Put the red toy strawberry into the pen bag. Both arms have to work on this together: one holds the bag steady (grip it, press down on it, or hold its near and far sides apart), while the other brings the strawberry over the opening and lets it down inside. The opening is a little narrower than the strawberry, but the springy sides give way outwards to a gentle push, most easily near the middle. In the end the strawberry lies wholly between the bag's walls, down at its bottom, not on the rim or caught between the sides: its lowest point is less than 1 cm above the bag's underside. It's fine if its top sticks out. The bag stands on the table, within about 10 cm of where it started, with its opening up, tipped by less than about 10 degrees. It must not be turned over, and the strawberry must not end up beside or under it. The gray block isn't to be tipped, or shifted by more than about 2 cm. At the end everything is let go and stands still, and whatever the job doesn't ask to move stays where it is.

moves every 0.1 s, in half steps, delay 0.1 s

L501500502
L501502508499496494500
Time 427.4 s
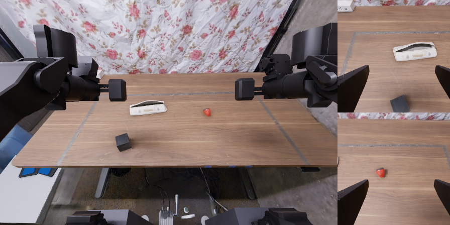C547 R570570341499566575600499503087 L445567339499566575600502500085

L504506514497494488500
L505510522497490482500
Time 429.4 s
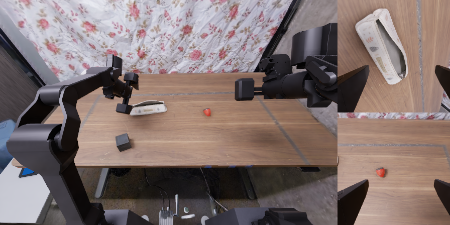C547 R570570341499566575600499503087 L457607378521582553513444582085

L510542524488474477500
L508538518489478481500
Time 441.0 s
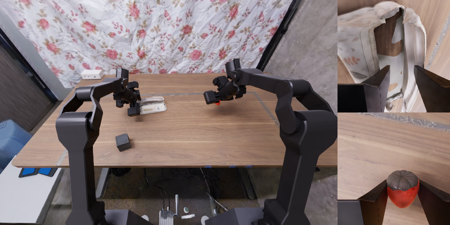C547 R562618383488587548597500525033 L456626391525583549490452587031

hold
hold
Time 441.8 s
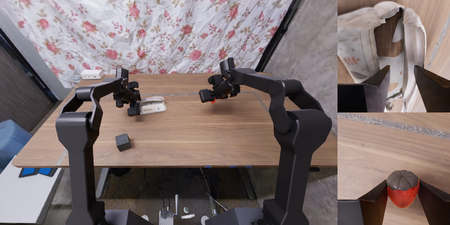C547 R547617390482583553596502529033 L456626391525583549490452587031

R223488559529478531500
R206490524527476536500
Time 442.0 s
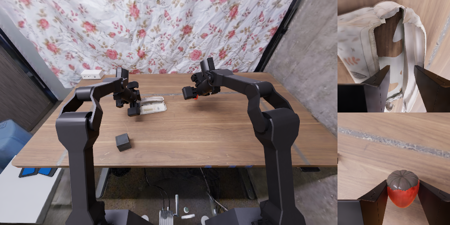C547 R519617397470575559593508536033 L456626391525583549490452587030

R219494490520476537500
R271498468513480529500
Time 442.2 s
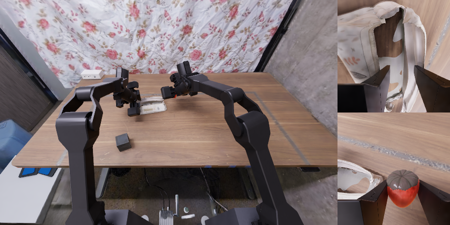C547 R490617397456565561588517545033 L456626391525583549490452587030

R358496470506488519500
R447500488501496508500
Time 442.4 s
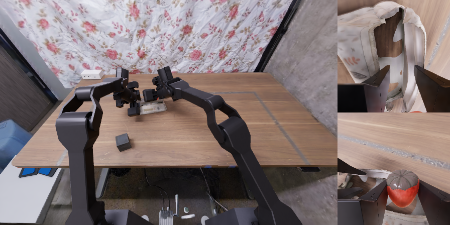C547 R472617392448561560584522550033 L456626391525583549490452587030

R494500502
R504500505
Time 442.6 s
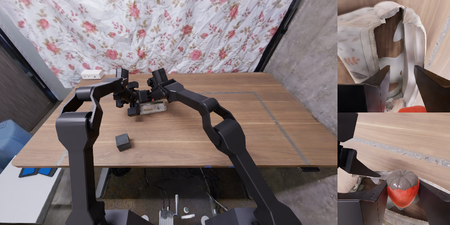C547 R472617393448560560584523550033 L456626391525583549490452587030

R503500503
hold
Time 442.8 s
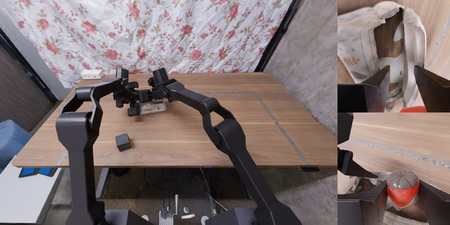C547 R472617393448560560584523550033 L456627391525583549490452587030

hold
hold
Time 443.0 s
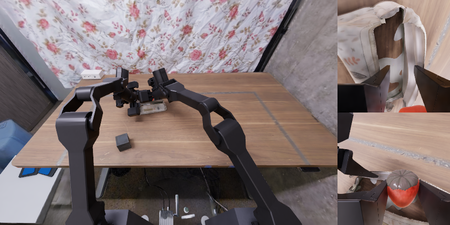C547 R472617393448560560584523550033 L456627391525583549490452587030

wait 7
R500502500
R500506500
R499512498
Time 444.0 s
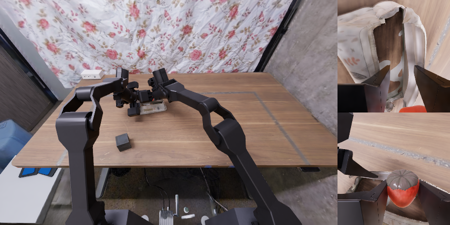C547 R472618393448560560584523550033 L456627391525583549490452587030

R499510498
R497508499
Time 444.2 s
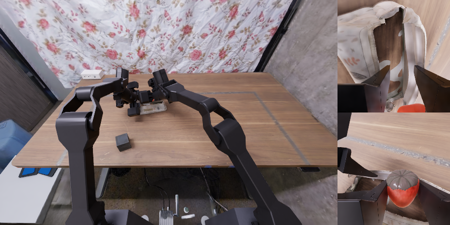C547 R472619393448560560584523550033 L456627391525583549490452587030

R497504499
R499508498
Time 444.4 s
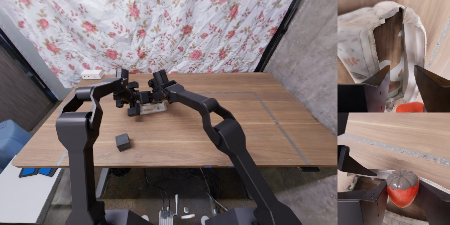C547 R472619393448560560584523550033 L456627391525583549490452587030

R497510499
R497510499
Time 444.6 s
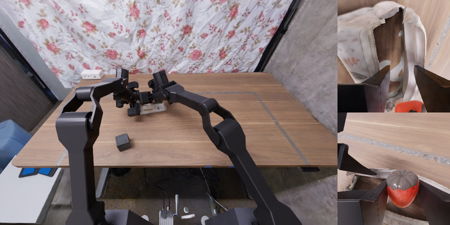C547 R472620393448560560584523550033 L456627391525583549490452587030

R500506500
R499510498
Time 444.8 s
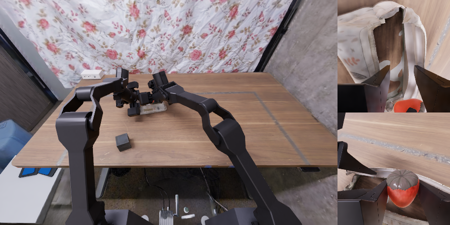C547 R472621393447560560584523550033 L456627391525583549490452587030

R501508502
R498510501
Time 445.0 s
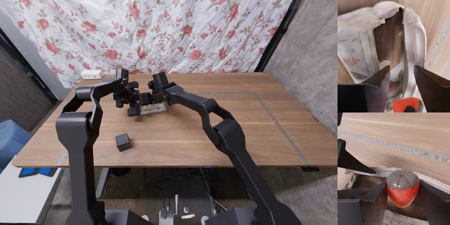C547 R472621393447560560583523550033 L456627391525583549490452587030

R499514498
R499510498
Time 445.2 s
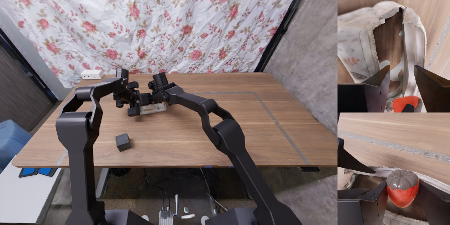C547 R472622393447560560584523550033 L456627391525583549490452587030

R499510498
R500506500
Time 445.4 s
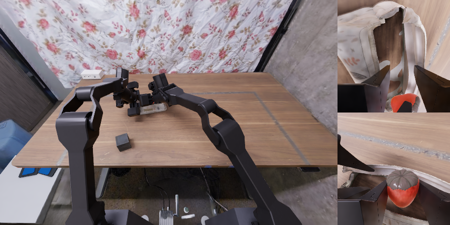C547 R472623393447560560584523550033 L456627391525583549490452587030

R500512500
R501510502
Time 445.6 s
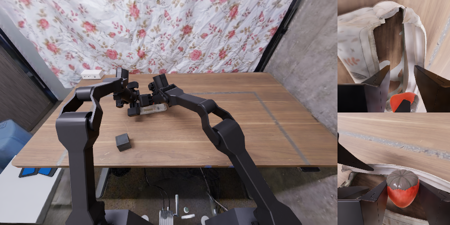C547 R472624393447560560583523550033 L456627391525583549490452587030

R498508501
R500510500
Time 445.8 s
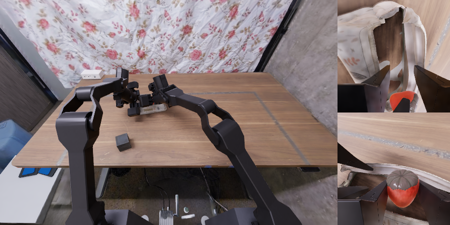C547 R472625393448560560584523550033 L456627391525583549490452587030

R500508500
R500512500
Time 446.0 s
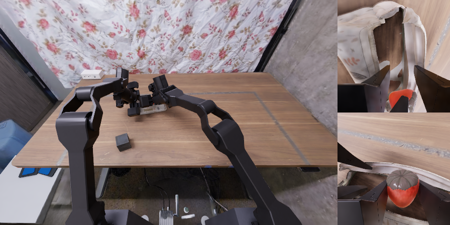C547 R472625393447560560584523550033 L456627391525583549490452587030

R498510501
R500510500
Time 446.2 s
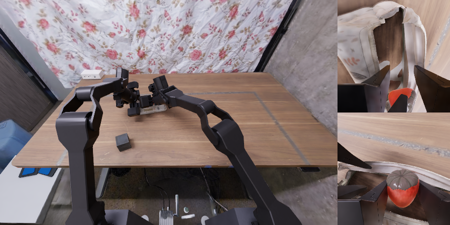C547 R472626393447560560584523550033 L456627391525583549490452587030

R500508500
R498506501
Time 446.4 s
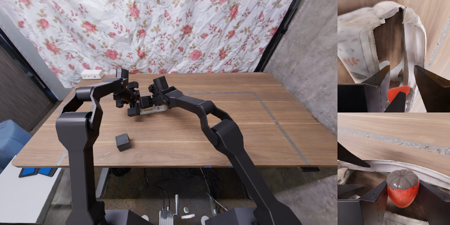C547 R472627393447560560584523550033 L456627391525583549490452587030

R497512499
R500512500
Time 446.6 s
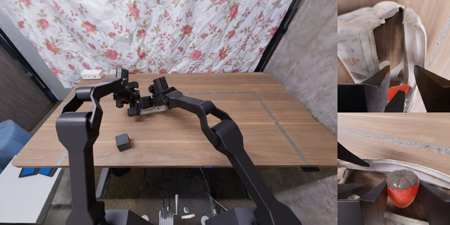C547 R472628393447560560584523550033 L456627391525583549490452587030

R500510500
R500510500
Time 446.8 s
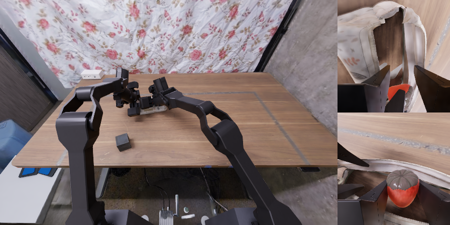C547 R472628393447559561583523550033 L456627391525583549490452587030

R500514500
R499516498
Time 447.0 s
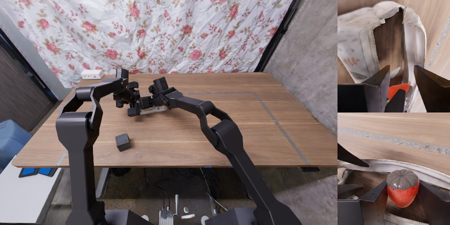C547 R472628393447559561583523550033 L456627391525583549490452587030

R499516498
R499516498
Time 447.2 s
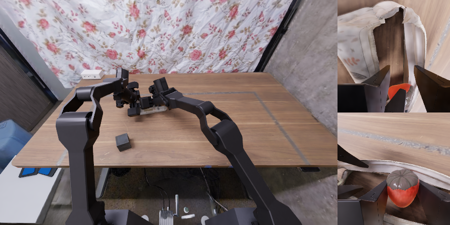C547 R472628393447559561583523550033 L456627391525584549490452587030

R500514500
R500500500500500500500
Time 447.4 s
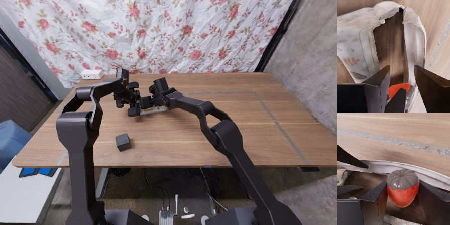C547 R471628394447558561583523550033 L456627391525584549490452587030

hold
R499506498
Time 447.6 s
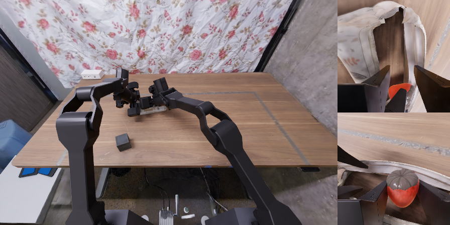C547 R471628394447559561583523550033 L456627391525584549490452587030

R500506500
R499504498498500501514
R502502499500500500511
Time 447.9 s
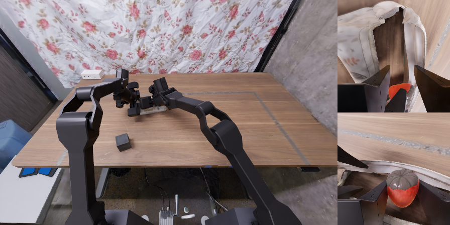C547 R471628394447559561583523550037 L456627391525584549490452587030

R499502498500500500506
hold
